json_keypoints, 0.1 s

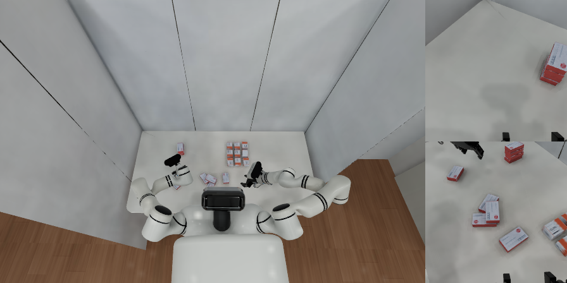R 290 -149 158, 26 48 -84, 88 -47 0, 49. L 389 254 91, 43 26 -87, 52 -85 0, 58. Camera -159 16 1396, 50 2 -87, -1 -100 -2
{"right": {"points": [259.2, -206.7, 258.9, 260.0, -132.6, 158.4, 320.4, -165.1, 158.4]}, "left": {"points": [337.3, 223.6, 194.4, 409.2, 221.1, 90.7, 368.6, 287.8, 90.4]}}

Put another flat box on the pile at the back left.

{"right": {"points": [259.3, -206.7, 258.9, 259.5, -132.4, 158.5, 320.9, -165.4, 158.3]}, "left": {"points": [307.1, 218.2, 189.3, 378.4, 220.2, 85.1, 332.8, 284.7, 85.0]}}
